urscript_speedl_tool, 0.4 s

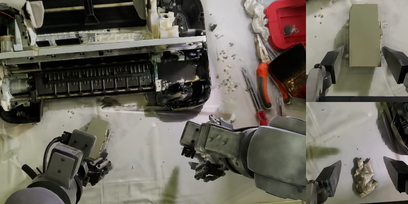R 104 800 19, -26 96 6, 25 0 97, 65. L -107 849 19, 14 91 39, 94 0 -34, 57. Camera 869, 2 99 13, 100 -2 0

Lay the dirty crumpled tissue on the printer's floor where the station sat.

speedl(in_tool([-0.104, 0.004, 0.012, 0.05, 0.01, -0.18]), a=5) # right
rq_move(63) # right
speedl(in_tool([0.000, -0.003, -0.052, 0.00, 0.00, 0.00]), a=5) # left
rq_move(59) # left
